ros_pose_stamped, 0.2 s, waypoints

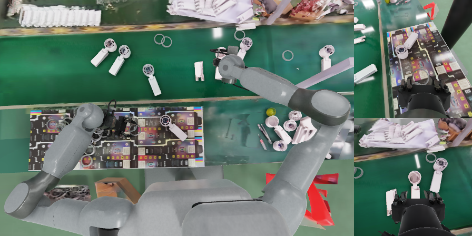R 614 -207 97, 41 -7 -91, -16 -99 0, 59. L 295 243 77, -15 -48 -87, -96 29 0, 56. Camera 199 36 1237, 13 0 -99, -5 -100 0
right_pose: {position: {x: 0.6135, y: -0.2070, z: 0.0973}, orientation: {x: 0.974, y: -0.077, z: 0.212, w: 0.019}}
right_gripper: {position: 0.0586}
left_pose: {position: {x: 0.2949, y: 0.2426, z: 0.0773}, orientation: {x: 0.576, y: -0.775, z: 0.154, w: 0.209}}
left_gripper: {position: 0.0563}

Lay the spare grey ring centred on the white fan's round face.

right_pose: {position: {x: 0.6134, y: -0.2070, z: 0.0972}, orientation: {x: 0.974, y: -0.077, z: 0.213, w: 0.019}}
right_gripper: {position: 0.0595}
left_pose: {position: {x: 0.2997, y: 0.2274, z: 0.0785}, orientation: {x: 0.583, y: -0.770, z: 0.156, w: 0.207}}
left_gripper: {position: 0.0494}
